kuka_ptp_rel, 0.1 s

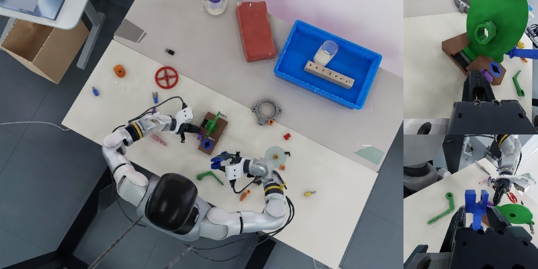R joints -53 -68 79 12 32 -53 49, 205 -71 92, -18 86 -47, 81 40 43, 35. L joints -39 53 -49 6 -67 28 -28, 294 51 35, 28 -79 -55, -73 -55 41, 0. Camera 49 -72 1468, 16 7 -98, 40 -91 0

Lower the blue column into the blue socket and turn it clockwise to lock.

R: PTP_REL {A1 0.47, A2 0.71, A3 0.29, A4 -0.09, A5 3.47, A6 1.09, A7 0.15}
R: GRIP(0.0)
L: PTP_REL {A1 -0.16, A2 -0.03, A3 -0.03, A4 0.17, A5 -0.03, A6 0.06, A7 -0.10}
